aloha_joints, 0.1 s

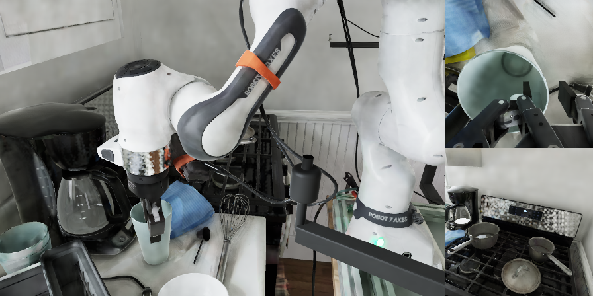R joints 29 8 -1 -130 -11 138 2, 481 234 108, 7 -10 -99, -57 81 -12, 36. Camera 215 723 543, 22 -88 -42, -97 -24 0
[0.500, 0.138, -0.010, -2.266, -0.187, 2.406, 0.027, 0.41]

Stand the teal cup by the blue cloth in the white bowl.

[0.497, 0.128, -0.013, -2.288, -0.187, 2.421, 0.025, 0.43]
